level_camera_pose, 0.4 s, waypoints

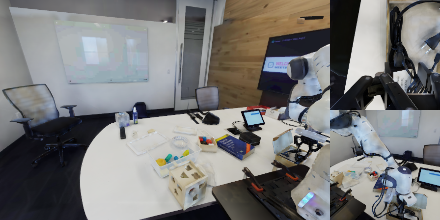R 959 567 759, -1 100 1, -50 -1 87, 45. Camera 671, 1 35 94, 100 -2 0
R740642440499600501450499587045

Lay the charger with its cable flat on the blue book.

R741653440500600500450500587046
